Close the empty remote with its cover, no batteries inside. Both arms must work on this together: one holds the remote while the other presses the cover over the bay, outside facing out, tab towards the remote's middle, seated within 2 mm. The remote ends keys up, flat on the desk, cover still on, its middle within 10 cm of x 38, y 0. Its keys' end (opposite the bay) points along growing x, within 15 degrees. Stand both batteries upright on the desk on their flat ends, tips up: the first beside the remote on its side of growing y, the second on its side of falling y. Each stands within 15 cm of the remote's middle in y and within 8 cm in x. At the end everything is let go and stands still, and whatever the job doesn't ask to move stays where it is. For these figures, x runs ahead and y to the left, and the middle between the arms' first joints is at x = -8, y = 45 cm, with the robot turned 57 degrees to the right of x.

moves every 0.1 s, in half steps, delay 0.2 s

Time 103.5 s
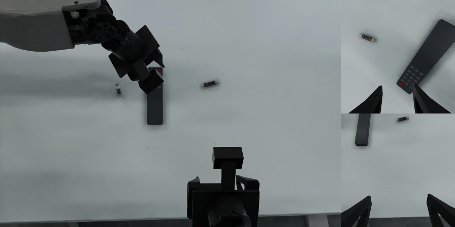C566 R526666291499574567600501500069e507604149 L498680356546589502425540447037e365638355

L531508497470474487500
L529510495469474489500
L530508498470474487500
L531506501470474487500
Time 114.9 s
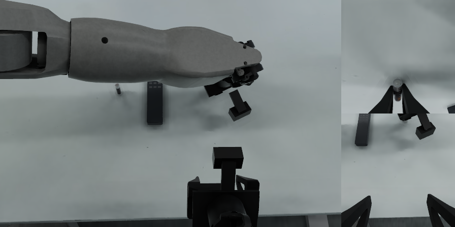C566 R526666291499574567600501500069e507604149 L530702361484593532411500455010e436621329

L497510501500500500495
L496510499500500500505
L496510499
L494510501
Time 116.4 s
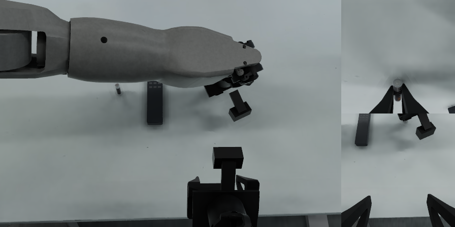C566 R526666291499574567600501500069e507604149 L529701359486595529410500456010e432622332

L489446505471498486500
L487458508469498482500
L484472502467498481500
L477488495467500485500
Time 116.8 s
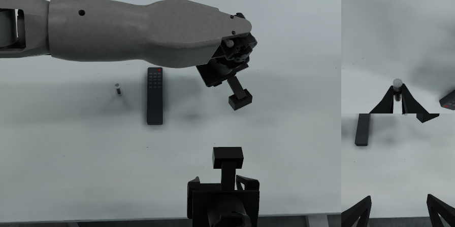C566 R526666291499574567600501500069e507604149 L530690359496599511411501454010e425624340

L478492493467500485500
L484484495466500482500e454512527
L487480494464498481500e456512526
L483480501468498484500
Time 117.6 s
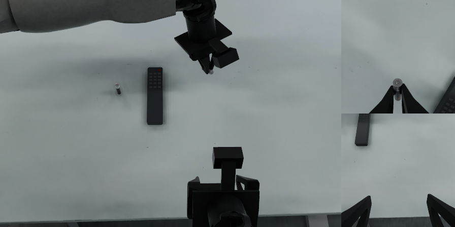C566 R526666291499574567600501500069e507604149 L525682357522591464412502452010e409630348

L483520489466498482500
L485520490466498482500
L486520488465498484500
L486520488465500484500
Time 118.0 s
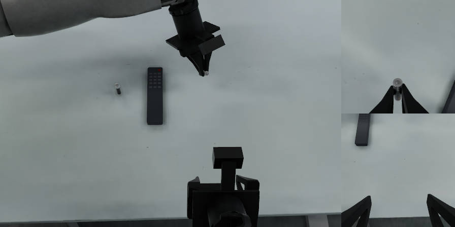C566 R526666291499574567600501500069e507604149 L523684355534575444413502451010e405634346

L487516487463500483500
L487516487463500483500
L490520486468500484500
L490524486471500486500e512504486
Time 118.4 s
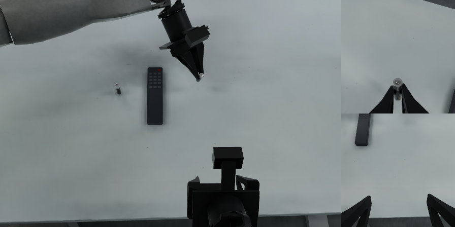C566 R526666291499574567600501500069e507604149 L521686354544551426414501449010e404637342

L493526488479500491500e514498493
L496526495491500496500
L498522499
L504510498497502498500
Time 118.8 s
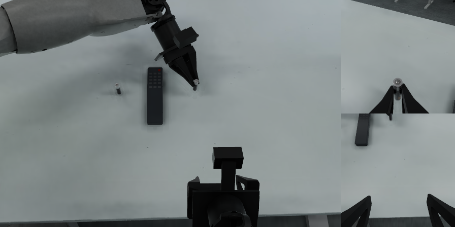C566 R526666291499574567600501500069e507604149 L518693352547540421415498448010e406638340

L506502499
L507504497
L501508498
L501512498
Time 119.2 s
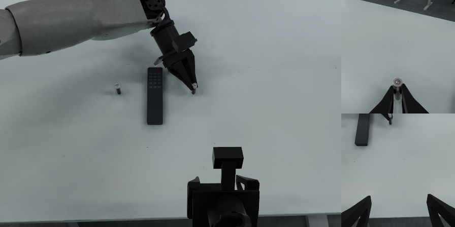C566 R526666291499574567600501500069e507604149 L519695352547538421414499449010e408637339

L501508498
hold
L502498497
hold
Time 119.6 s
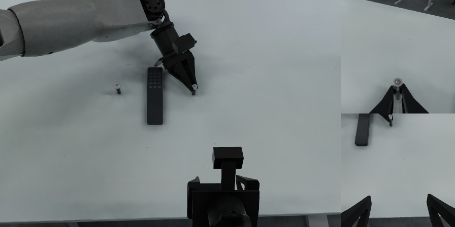C566 R526666291499574567600501500069e507604149 L519696352548538421415499448010e410637338

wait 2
L500502500
L500506500
L500510500
L498512499
L500500500
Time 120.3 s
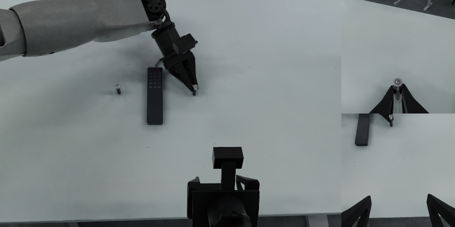C566 R526666291499574567600501500069e507604149 L520697352547538420414500449010e411636338

L500500500
hold
L497504501
hold
L499502502500500500529
L500502500500500500529
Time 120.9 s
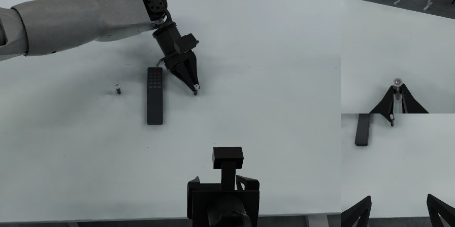C566 R526666291499574567600501500069e507604149 L520696352547538420414500449010e411636338

L500500500500500500520
hold
L496492507
L493486510
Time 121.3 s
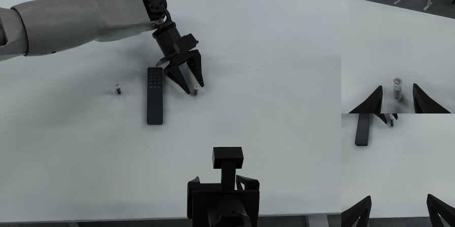C566 R526666291499574567600501500069e507604149 L520697352547538420414500449037e411636339

L487468523
L479456536
L467446543500496500500
L457444543
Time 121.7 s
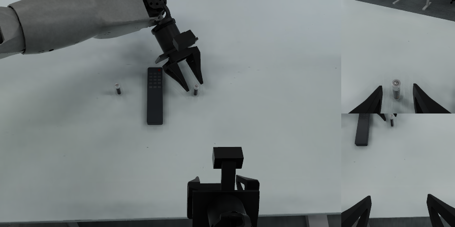C566 R526666291499574567600501500069e507604149 L518690356547538420414500449037e405637341

L440458530500492500506e396520537
L429468518500488500506e378526532
L427482512502488501500
L422488509501488503507
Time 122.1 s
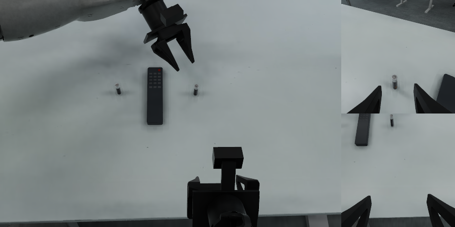C566 R526666291499574567600501500069e507604149 L508680360552537423417501444041e390640346

L425484505499486502507
L423474497498486499500
L446492498500492500500
L444496501501490503506
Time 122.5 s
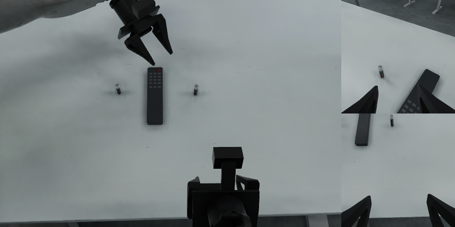C566 R526666291499574567600501500069e507604149 L495676362559537428422500437047e371643348

L442484500499488502506
L427468498498486499500
L443492503501492503500
L442500500501492503506
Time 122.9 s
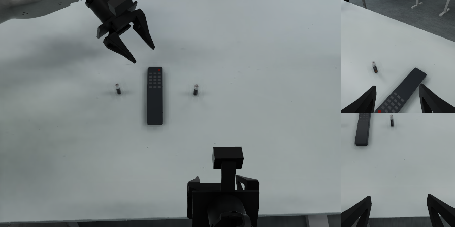C566 R526666291499574567600501500069e507604149 L487671362564536432427501432052e358644347

L441486495499488502506
L430468497498486499500
L444494501501492503500
L446498498501490503507
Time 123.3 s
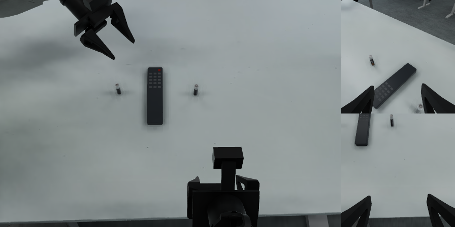C566 R526666291499574567600501500069e507604149 L476667362569536438433501426057e344643346

L441486495499488502507
L427470495498486499500
L443492499499492502500
L454498494499492502506
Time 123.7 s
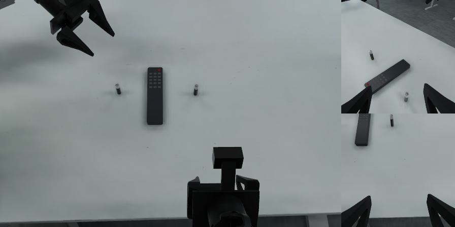C566 R526666291499574567600501500069e507604149 L465663363574537444439501421063e330641344

L459494492499492502506
L461482498500492500500
L463494497499494502500
L472496496
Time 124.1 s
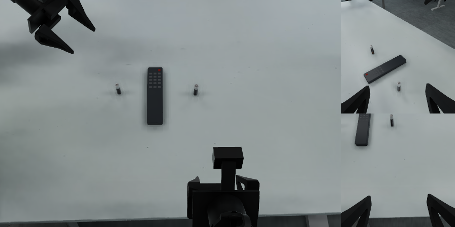C566 R526666291499574567600501500069e507604149 L457661363577537448444501417068e320639341

L477496495499496502500
L482494498
L484492499
L484496499498496499500
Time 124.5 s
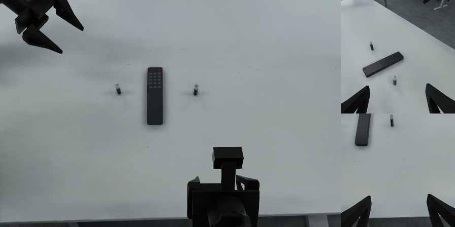C566 R526666291499574567600501500069e507604149 L452661363578538450446500416068e314637339

L486494500
L487496498
L492498497
L498498496
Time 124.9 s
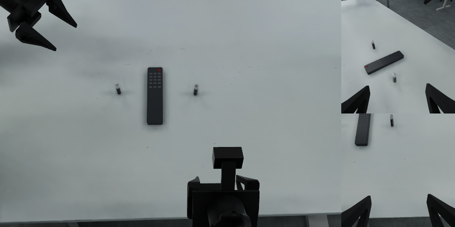C566 R526666291499574567600501500069e507604149 L450660364579537452448500415068e312636338

hold
hold
hold
hold
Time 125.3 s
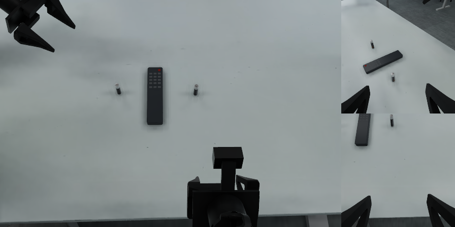C566 R526666291499574567600501500069e507604149 L450660363579537451448500415068e311636337

hold
hold
hold
hold
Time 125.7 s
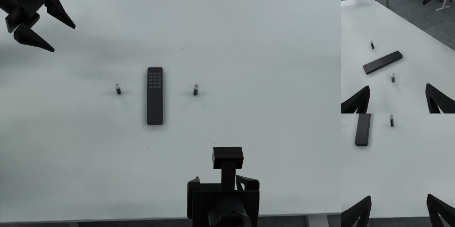C566 R526666291499574567600501500069e507604149 L450660363579537451448500415068e311636337

hold
hold
hold
hold
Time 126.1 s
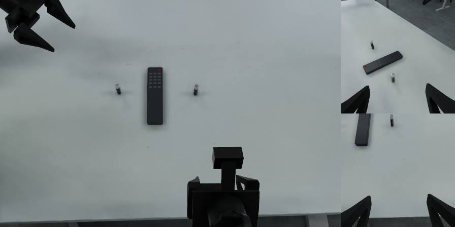C566 R526666291499574567600501500069e507604149 L450660363579537451448500415068e311636337

hold
hold
hold
hold
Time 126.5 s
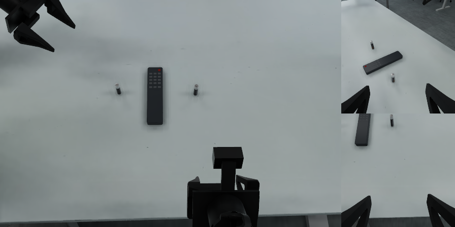C566 R526666291499574567600501500069e507604149 L450660363579537451448500415068e311636337

done
